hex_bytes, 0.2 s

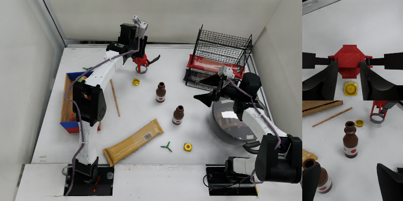R 213 744 479, -92 9 39, 40 0 92, 80. L -50 767 716, 32 58 75, 92 -1 -39, 32. Camera 951, 1 87 49, 100 -1 0

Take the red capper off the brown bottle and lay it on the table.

80080080080080080017380D6E977585E79B7C2A85
